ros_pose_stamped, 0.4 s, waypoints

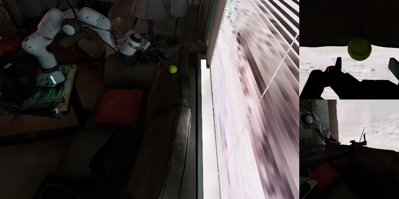R 868 -170 491, 72 -44 -53, 51 86 -1, 89. Camera 549 -1315 1218, 13 72 -68, 98 -17 0
pose: {position: {x: 0.8677, y: -0.1701, z: 0.4907}, orientation: {x: 0.231, y: 0.845, z: -0.134, w: 0.463}}
gripper: {position: 0.0886}

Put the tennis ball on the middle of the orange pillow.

pose: {position: {x: 0.9100, y: -0.1970, z: 0.4631}, orientation: {x: 0.223, y: 0.847, z: -0.123, w: 0.466}}
gripper: {position: 0.0885}
